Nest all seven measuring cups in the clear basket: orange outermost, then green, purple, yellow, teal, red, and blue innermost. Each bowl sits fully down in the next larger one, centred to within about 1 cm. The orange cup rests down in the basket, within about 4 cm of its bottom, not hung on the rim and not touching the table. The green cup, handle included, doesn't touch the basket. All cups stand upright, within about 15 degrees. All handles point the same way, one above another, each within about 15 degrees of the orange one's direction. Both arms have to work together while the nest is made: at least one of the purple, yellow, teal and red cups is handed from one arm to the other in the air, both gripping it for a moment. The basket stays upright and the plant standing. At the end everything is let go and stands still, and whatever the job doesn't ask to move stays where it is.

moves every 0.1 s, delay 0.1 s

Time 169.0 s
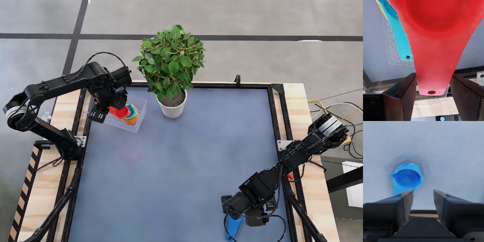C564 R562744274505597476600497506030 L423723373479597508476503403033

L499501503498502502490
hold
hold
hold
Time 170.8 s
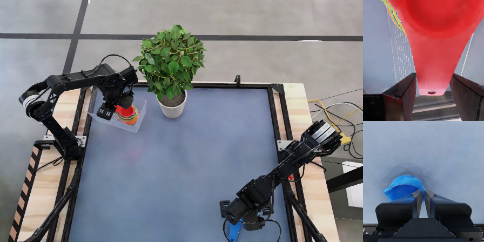C564 R562756272504597475600497506004 L424740382477597506473499404033

L500502499500500500509
hold
hold
hold
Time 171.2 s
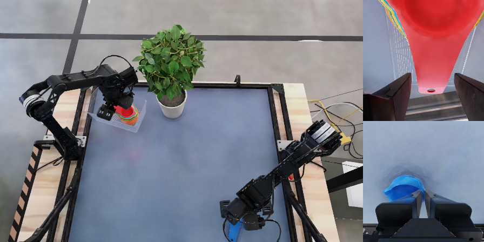C564 R562756272504597475600497506004 L424740382477597506473499404043

hold
R500490500 L499489500500500500507
R499480501500501500497 L499478500500500500507
R485475510501512500497 L503470496499498492505
R473476520503523500497 L505469490497496485500
R456481531504536501497 L517477476494493470500
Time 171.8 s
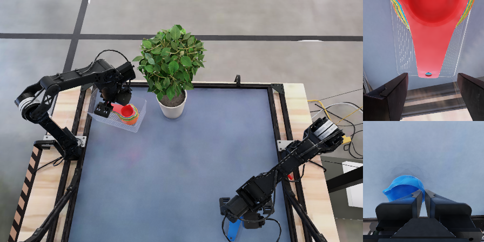C564 R557748275502597477599496491004 L425730381486599504476500403049

R447486538504543502497 L527485464492491460500
R442489543503545502497 L541490456492496464500
R443488544502544503498 L551490453495502473500
R443487544500543505497 L554492451497506480500
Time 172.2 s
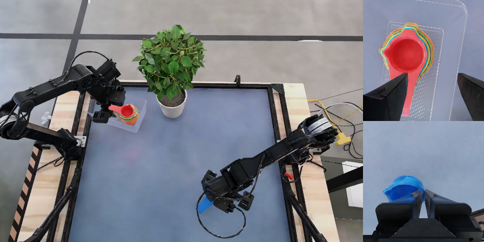C564 R538743289489598485581500442004 L437726367528596495482500402049

R444488544498543506497 L554493452497507481500
R444488544496543507498 L555492452494507480500
R443488544495542508497 L555492451492506478500
R450490539495536509497 L551495457492505482500
